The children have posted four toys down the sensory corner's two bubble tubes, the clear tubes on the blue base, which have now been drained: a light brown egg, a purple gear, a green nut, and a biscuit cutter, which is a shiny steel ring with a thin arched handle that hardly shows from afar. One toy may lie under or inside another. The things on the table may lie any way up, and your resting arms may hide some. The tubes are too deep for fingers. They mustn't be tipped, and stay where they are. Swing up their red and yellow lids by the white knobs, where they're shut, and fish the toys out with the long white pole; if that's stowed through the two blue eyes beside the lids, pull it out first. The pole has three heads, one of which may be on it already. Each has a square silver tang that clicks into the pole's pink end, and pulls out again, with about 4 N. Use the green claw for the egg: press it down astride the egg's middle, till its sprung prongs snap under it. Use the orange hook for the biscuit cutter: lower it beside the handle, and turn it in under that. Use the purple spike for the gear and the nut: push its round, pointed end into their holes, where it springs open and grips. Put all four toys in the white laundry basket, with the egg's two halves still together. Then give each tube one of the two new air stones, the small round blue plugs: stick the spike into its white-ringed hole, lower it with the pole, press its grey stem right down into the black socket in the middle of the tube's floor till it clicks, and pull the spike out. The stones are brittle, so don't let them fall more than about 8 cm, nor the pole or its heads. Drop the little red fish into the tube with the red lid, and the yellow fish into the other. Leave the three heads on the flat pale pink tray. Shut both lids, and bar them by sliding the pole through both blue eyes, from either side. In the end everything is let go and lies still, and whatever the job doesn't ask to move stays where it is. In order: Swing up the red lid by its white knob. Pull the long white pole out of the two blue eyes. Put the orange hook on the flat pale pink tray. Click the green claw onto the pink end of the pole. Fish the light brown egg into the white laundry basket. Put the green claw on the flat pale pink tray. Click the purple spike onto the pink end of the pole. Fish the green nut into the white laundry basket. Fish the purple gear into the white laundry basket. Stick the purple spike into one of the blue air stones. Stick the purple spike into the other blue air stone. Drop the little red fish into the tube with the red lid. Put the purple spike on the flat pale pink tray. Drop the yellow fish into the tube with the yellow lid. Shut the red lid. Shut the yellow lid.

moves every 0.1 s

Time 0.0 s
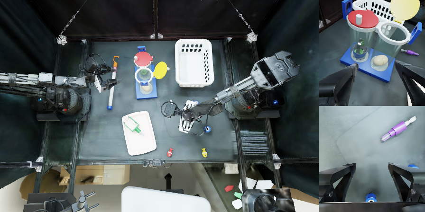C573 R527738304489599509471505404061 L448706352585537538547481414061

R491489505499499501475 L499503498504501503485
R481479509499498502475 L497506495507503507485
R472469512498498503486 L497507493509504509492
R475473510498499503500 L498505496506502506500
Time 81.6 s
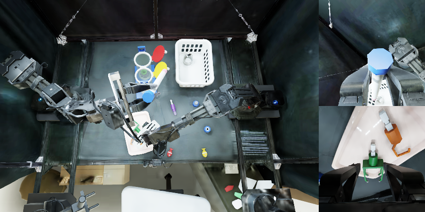C573 R471745292466590526566503575043 L497620299596503529521561424012

R499494500
R499493499
R499493499
R499494499
R499494499
R499494499
R499495499
R499494499
R499495499
R499495498
R499495498
R499495498
R499495498
R499495498
R498495499
R498495499
R499495499
R494502501
R491507502
R489510504
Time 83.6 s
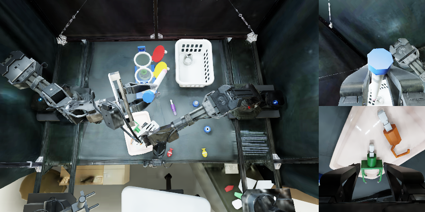C573 R470746291465590526565503576043 L497620299596503529521561424012

R492507505
R493506506
R494506507
R494506507
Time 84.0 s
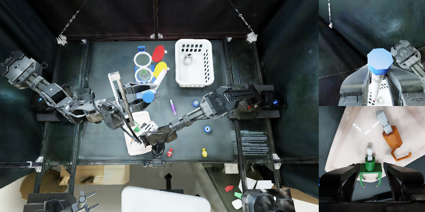C573 R469750292465590526565503576043 L497620299596503529521561424012

R495504506
R495504506
R496505506
R496505506
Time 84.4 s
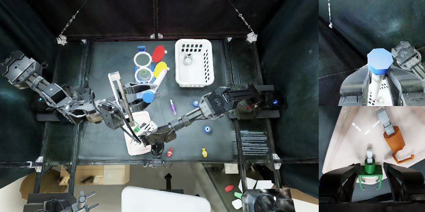C573 R468751292465590526565503576043 L497620299596503529521561424012

R496505506
R497502505500501501460
R497500504500501501460
R498500505501501500471
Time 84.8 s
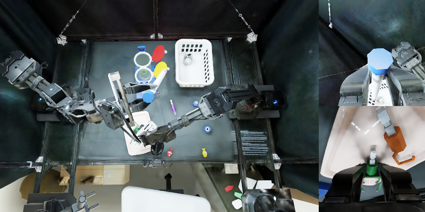C573 R468752292465590526565503576020 L497620299596503529521561424012

R499500505500501500481
R498500504500501500481
R498499504500501500481
R499500504
R499500504
R499500504
R498499504
R498499504
R499499504
R499499504
R498499504
R498500504
R498499504
R498500504
R498499504
R499499504
R499499504
R499499504
R499499504
R499500504
R499500503
R501488503 L501488489498505501490
R503477505 L502478479496510502490
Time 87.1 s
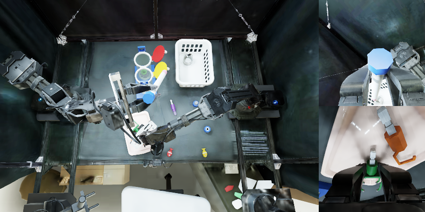C573 R468752293466590527565502576020 L497619298596505526518561423012

R507460502499503502490 L502469471494513502490
R508444500497504504490 L502468469493514502490
R511446504493508507490 L501478479494509501490
R514456508489513510490 L499487489496504500490
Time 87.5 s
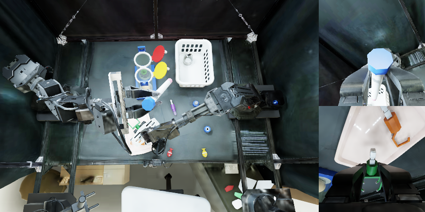C573 R471739294464590525570508571020 L498611290599509514506557418012

R514464510487515512490 L499494496
R513468514487516512490 L499496498
R515470515486516511490 L499496499
R516471514486515511490 L499496499
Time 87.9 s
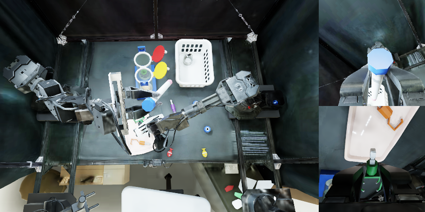C573 R475730298457588518580528553020 L498611289599510513506556417012

R518470514486515512490 L499496499
R520470513486516512490 L499496499
R523471513486516511490 L499495500
R524471514487515511490 L499496500
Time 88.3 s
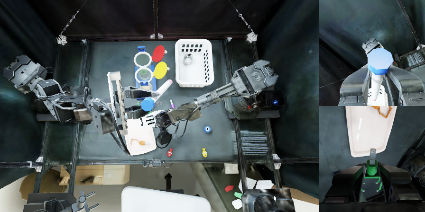C573 R482721303449585512584546530020 L498610289599509513506556417012

R527471514487515512490
R529472514487515512490
R531473514487515511490
R533475513487514510490
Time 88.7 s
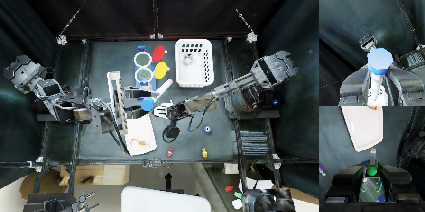C573 R492711308440580509580560505020 L498610289599509513506556417012

R524483509491509507490
R523484509491510507490
R527483511489512508490
R521486509491509507490
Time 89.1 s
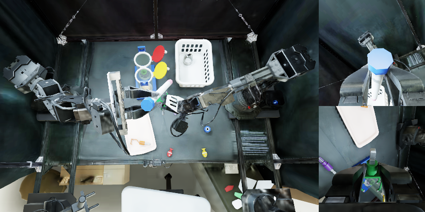C573 R500703312434575508574566487020 L498610289599509513506556417012

R520485510491510507490
R522483513489513508490
R523479516487515509490
R520478517487516510490
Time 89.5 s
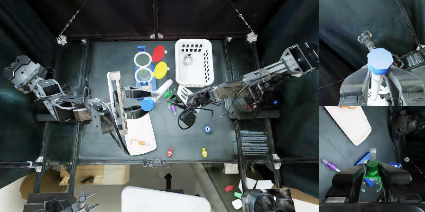C573 R507695316428569508563570466020 L498610289599509513506556417012

R516479518488516509490
R513480518488516509490
R508479520488516509490
R504478521488517509490
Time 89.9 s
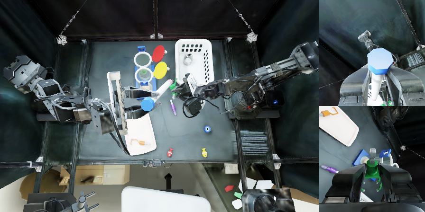C573 R511686323422561512545569443020 L498610289599509513506556417012

R501478521488517508490
R497476520488517509490
R495474519488517510490
R495477517490515509490
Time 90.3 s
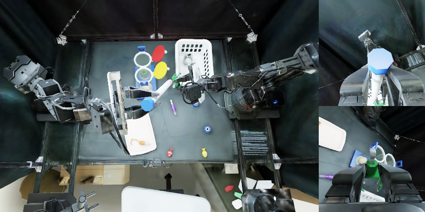C573 R511679329420556519527563427020 L498610289599509513506556417012

R496482512493511507490
R495484505495507504490
R494486499497504502490
R494488496498502502490
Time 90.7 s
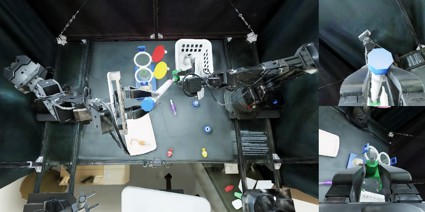C573 R511672332419553524514559420020 L498610289599509513506556417012

R493493494498502501490
R493496493
R493496493
R493496493499500500490
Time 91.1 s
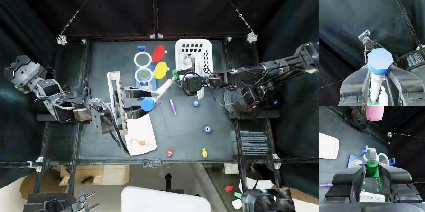C573 R510669332419552525512558419020 L498610289599509513506556417012

R494497494498501501490
R494498493
R494500494
R494501495
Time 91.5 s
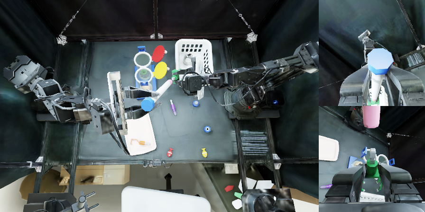C573 R510667331418552525511557419020 L498610289599509513506556417012

R495503496
R495503496
R495502496
R495503496
R495503496
R495504496
R495503496
R495503496
R495504496
R496502496
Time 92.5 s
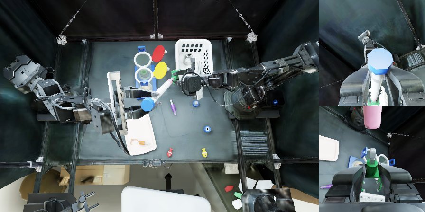C573 R509668330419552525511557419020 L498610289599509513506556417012

R497501497
R497501497
R497502497
R497502497
R497502497
R497501497
R497502497
R497502497
R497501497
R497501498
R497501498
R498501498
R498501498
R498501499
R498500498
R498501498
R498500498
R498500498
R498501498
R498501499
R498501499
R498501499
R498501499
R498501499
hold
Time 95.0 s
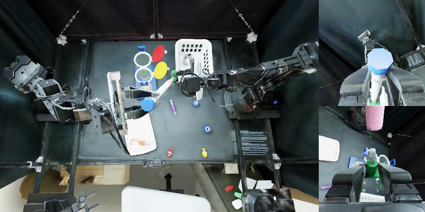C573 R509668330418552525512557419020 L498610289599509513506556417012

hold
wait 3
R500493497501500501490
R499486494
R497484491502500502490
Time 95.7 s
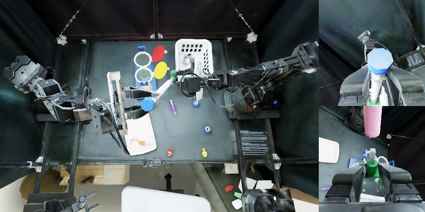C573 R508666329418551525511557419020 L498610289599509513506556417012

R495487490502499502490
R497493494
R499497498
hold
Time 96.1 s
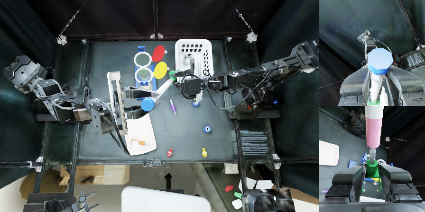C573 R507662327417549525510558420020 L498610289599509513506556417012

hold
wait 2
R499496498
R498492495
R497488491
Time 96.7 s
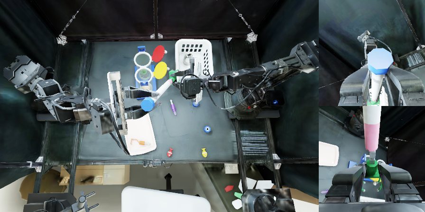C573 R506660326417549526510558419020 L498610289599509513506556417012

R496486489
R496486489
R496486489
R497489489501499501490 L503505505
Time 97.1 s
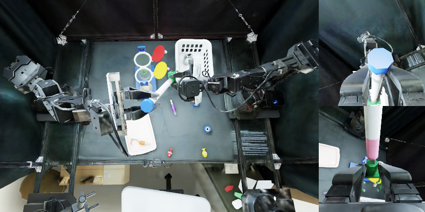C573 R505657323418550526510559420020 L498609288599508512505556418012

R497486488501497503490 L505511510499498502490
R497487487500496503490 L507513514499497503490
R497487487499496503490 L508514516499495504490
R499488489499497503490 L508513515499496504490
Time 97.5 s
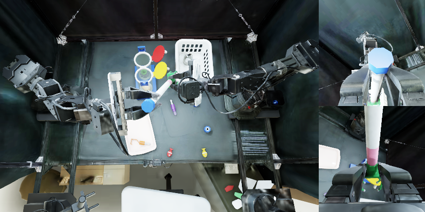C573 R504655321417550526510559420020 L498610288599508511505555417012

R499489490500497503490 L507512514500496503490
R499490490500496503490 L507511513500496503490
R500490490500496503490 L508512513500496503490
R500491493500497503490 L506509511500496503490
R501495495500498502490 L504506508500497502490
R501496497 L503503507500497501490
R502497498 L503502505
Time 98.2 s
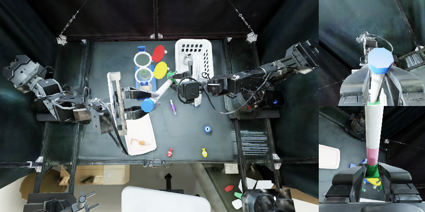C573 R504655321417550526510559420020 L498610288599509511505555417012

R502498499500499501490 L502501504501498501490
R503499501 L501500503
R503500502 L500498503501499500490
R503502503 L499496501
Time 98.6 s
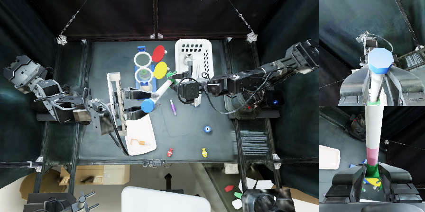C573 R504655321417549526511559420020 L498610288599509512505555417012

R504502503 L500497501
R504501503 L500498502
R504501502 L499497501
R504502503 L499497501
R504502503 L499498502
R504502503 L499498502
R504502502 L499498501
R504502503 L499497501
R504502503 L499498502
R504502502 L499497502
R504502503 L499498501
R504502503 L499497502
R504502502 L499497501
R504502503 L499497502
R504502503500501499525 L499498502
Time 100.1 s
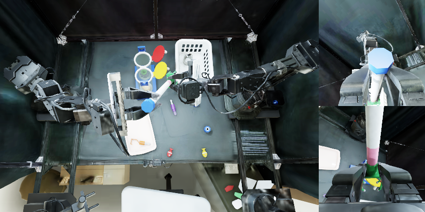C573 R504655321416549525511559420022 L498610288599509512505555417012

R504502502500501499525 L499497502
R504501502500501499520 L500498501
R503501502 L500498501
R503500502 L499497501
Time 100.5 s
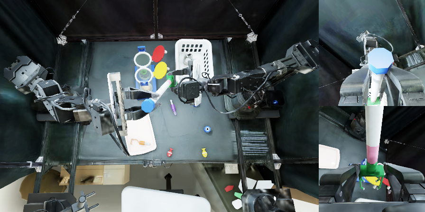C573 R504655322417549526510560420043 L498610288599509513505555417012

R502500501 L499497502
R502500502 L499497502
R512490496 L499497502
R522480492 L500498501
R529475487 L499498500
R531475488 L500498501
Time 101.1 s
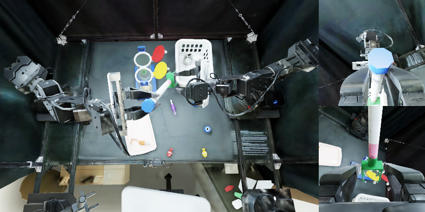C573 R510652319418550526511560420043 L498610288599509513505555417012

R521485494 L497499515497502502490
R511491499 L494501529493504504490
R504496503 L492501544491505505490
R503496503 L492498535493503503490
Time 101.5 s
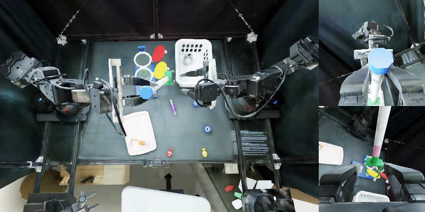C573 R515648317417550526511560420043 L496610298599514508500549413012

R502498503 L493500531493503504490
R501499501 L492504530492505507490
R501498502 L492503538490505508490
R501499502 L492500544489504508490
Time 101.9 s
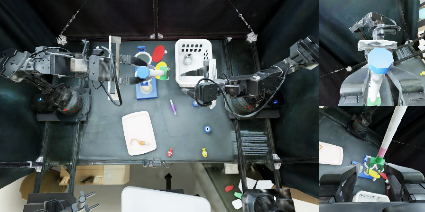C573 R515648317417550526511559420043 L494611309597523501491540409012

R501499502 L492499542489504508490
R502498501 L491495541489505507490
R501498502 L491496540489505507490
R501499502 L492498540489505507490
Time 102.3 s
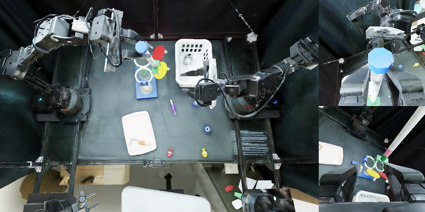C573 R515648317417550526511559420043 L491611325594533493483528405012

R501498502 L496503538489505507490
R501498501 L495507536488506507490
R501498501 L493507536488506506490
R501498502 L491507536488506505490
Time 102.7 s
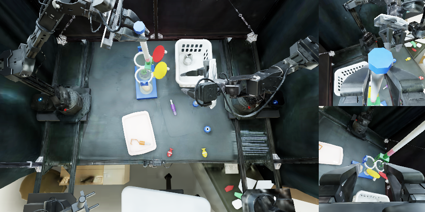C573 R515648317417550526511559420043 L489614338591539485477515404012

R501499502 L491510533488508504490
R501498502 L490512528488509502490
R501499501 L491511522489508501490
R501499501 L494512517490507502490
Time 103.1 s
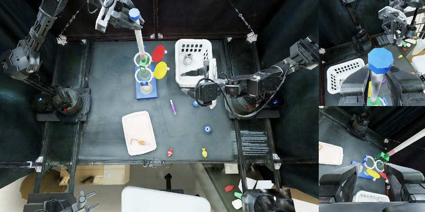C573 R515648317417550526511559420043 L484617350588538472469502405012

R501498501 L497515510493510502490
R501499502 L498516504495513502490
R501499502 L499515501496512501490
L499511500496509501490
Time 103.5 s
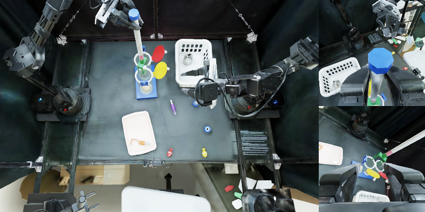C573 R515648317417550526511559420043 L483621352583539460458498409012

L500509499496509501490
L500509498497509500490
L499507497498509499490
L499505497498509499490
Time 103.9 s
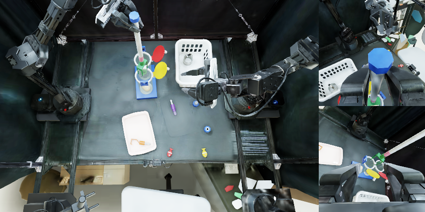C573 R515647317417549526511559420043 L483624352579539452449497414012

L499507497498509500490
L499504498498507500490
L499500498499505499490
L500497499499503498490
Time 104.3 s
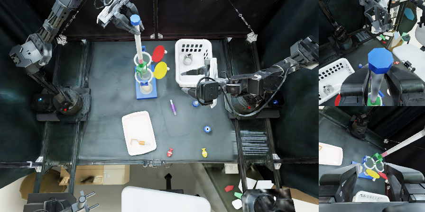C573 R515647318417549526510559420043 L483626351575539447444495417012

L499496499
L499496499
R500502500 L499496499
L499497499
L499497499
L499496499
L499496498
L499496499
L499497499
L499497499
L499496499
L499496498
L499497499
L500497499
L499496499
L499497498
L499496499
L497497497
L495498495499502497490
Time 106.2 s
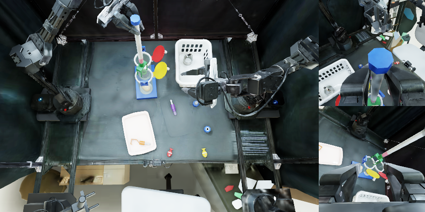C573 R515648318417549526510559420044 L483627351575539446443496418012

L494503494499503497490
L495508495498503497490
L496513497498503498490
L497516498498503498490
